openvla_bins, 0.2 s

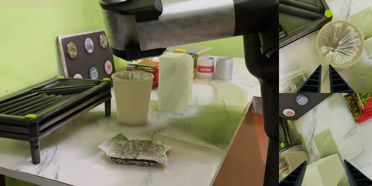R 122 -217 1259, -56 81 20, 63 25 74, 70. L -17 -99 953, -32 74 59, 75 -18 64, 16. Camera 383, 1 -96 -28

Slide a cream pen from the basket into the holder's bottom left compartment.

125 128 118 117 139 125 173 142 124 142 117 131 119 35
